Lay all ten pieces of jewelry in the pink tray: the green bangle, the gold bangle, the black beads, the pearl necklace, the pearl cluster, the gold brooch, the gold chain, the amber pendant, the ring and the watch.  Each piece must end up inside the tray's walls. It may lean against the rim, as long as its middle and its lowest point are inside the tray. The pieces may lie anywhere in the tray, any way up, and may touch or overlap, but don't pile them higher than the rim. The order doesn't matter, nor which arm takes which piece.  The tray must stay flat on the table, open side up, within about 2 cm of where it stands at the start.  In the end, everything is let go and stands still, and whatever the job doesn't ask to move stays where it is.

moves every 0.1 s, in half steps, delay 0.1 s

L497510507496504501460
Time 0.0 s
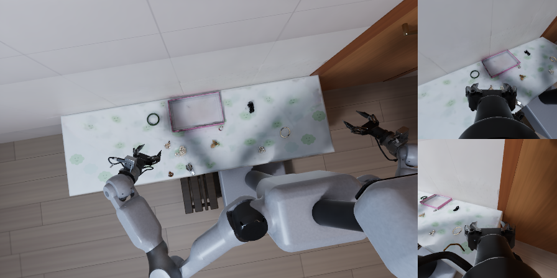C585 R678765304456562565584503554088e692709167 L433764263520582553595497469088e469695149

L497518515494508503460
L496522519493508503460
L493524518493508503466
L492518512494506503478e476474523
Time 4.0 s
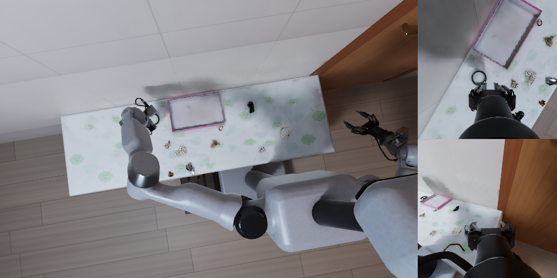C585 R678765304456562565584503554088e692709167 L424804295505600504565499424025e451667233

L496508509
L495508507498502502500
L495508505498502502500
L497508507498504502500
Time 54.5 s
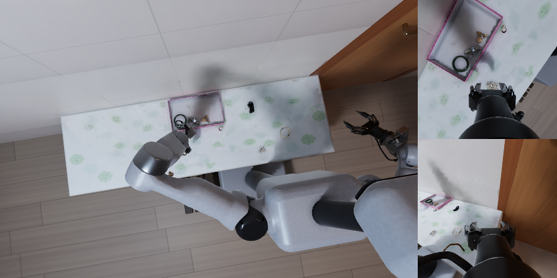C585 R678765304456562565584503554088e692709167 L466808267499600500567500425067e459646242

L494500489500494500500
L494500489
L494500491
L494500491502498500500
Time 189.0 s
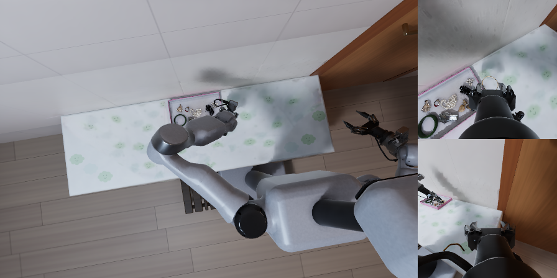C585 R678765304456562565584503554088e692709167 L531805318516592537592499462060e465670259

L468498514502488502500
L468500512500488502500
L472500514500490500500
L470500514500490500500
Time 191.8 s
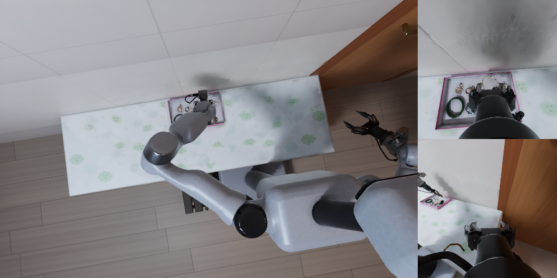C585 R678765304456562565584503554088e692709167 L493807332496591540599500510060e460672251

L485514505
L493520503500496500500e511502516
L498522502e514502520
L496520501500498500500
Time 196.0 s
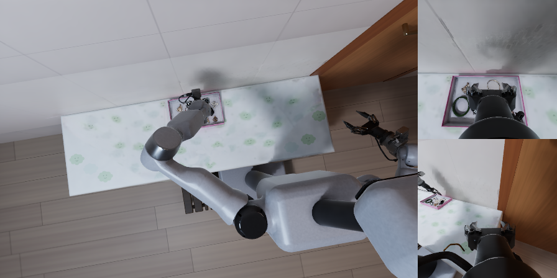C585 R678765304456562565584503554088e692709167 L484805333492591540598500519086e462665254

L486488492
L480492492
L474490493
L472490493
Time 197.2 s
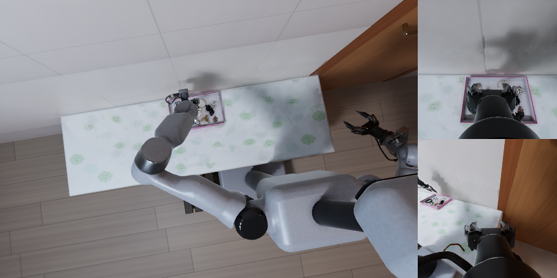C585 R678765304456562565584503554088e692709167 L470799330493591540598500518086e456660245

L470490494
L470490494
L468492494
L473492495
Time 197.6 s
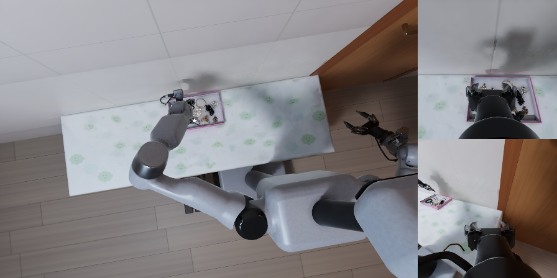C585 R678765304456562565584503554088e692709167 L465797329493591540598500518086e455659241

L470492494
L472492493
L470492494
L470492494
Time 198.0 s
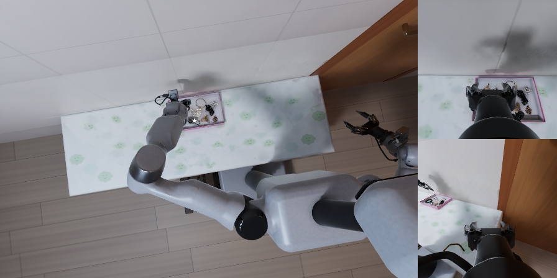C585 R678765304456562565584503554088e692709167 L459795328493591540598500518086e454658238

L468490494
L468490494
L470492494
L473492495
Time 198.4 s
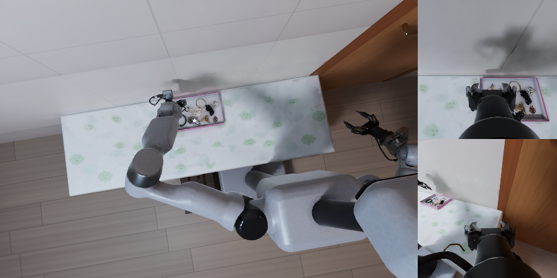C585 R678765304456562565584503554088e692709167 L454793327493591540598500518086e453658236

L475494495
L476492494
L478494494
L481496496
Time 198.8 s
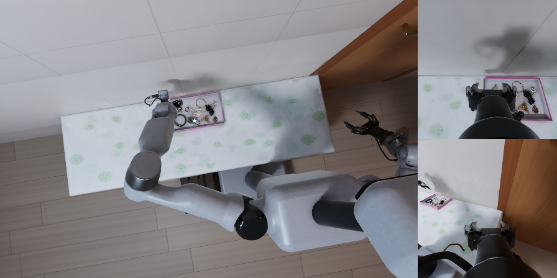C585 R678765304456562565584503554088e692709167 L449792327493591540598500518086e452657233

L483496495
L483496495
L485496497
L487496496
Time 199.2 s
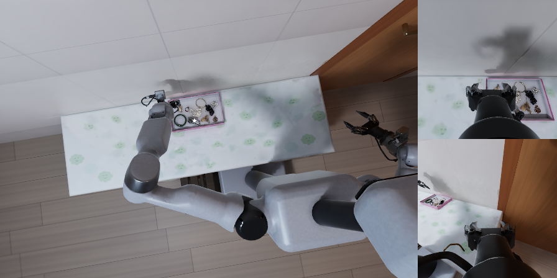C585 R678765304456562565584503554088e692709167 L446791326493591540598500518086e452657232

L489498496
L489498496
L489498496
L489498496
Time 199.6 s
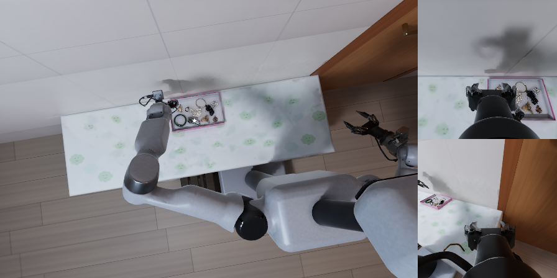C585 R678765304456562565584503554088e692709167 L444790326493591540598500518086e451657231

L489498496
L489498496
L489498496
L489498494
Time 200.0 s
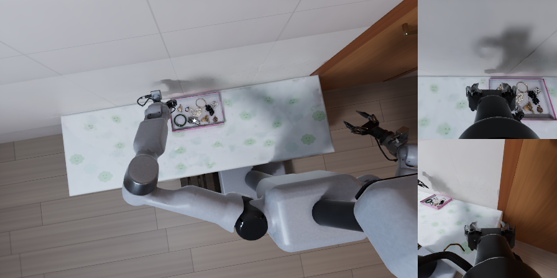C585 R678765304456562565584503554088e692709167 L442789326493591540598500518086e451657231

L489498496
L489498496e503492506
L493498497e503490507
L496498499
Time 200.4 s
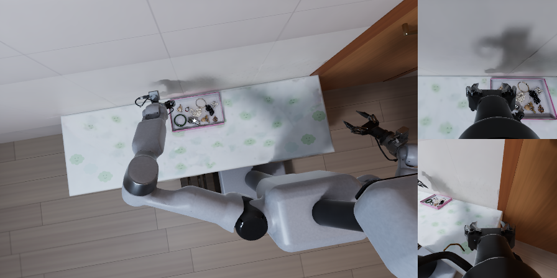C585 R678765304456562565584503554088e692709167 L440789325493591540598500518086e451656230

hold
hold
hold
hold
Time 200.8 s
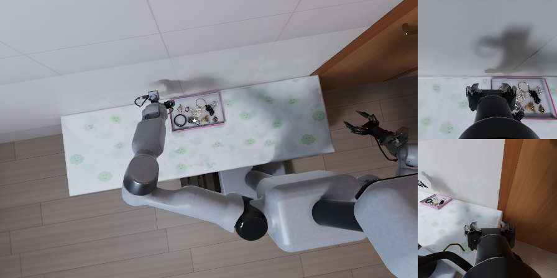C585 R678765304456562565584503554088e692709167 L440789325493591540598500518086e451655231

hold
hold
hold
hold
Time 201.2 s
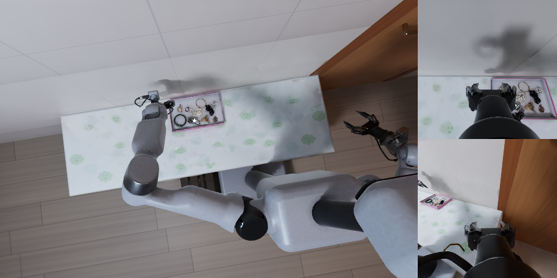C585 R678765304456562565584503554088e692709167 L440789325493591540598500518086e451655231

hold
hold
hold
hold
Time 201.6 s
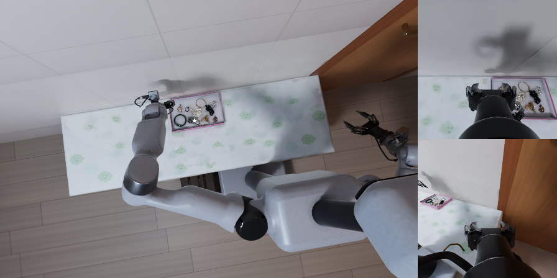C585 R678765304456562565584503554088e692709167 L440789325493591540598500518086e451655231

hold
hold
hold
hold
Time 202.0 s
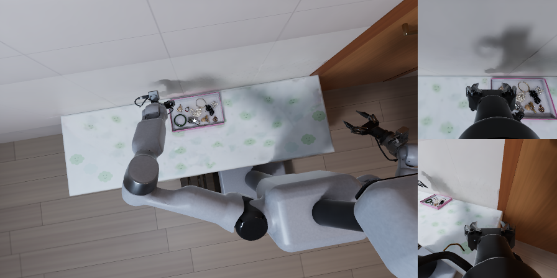C585 R678765304456562565584503554088e692709167 L440789325493591540598500518086e451655231

done
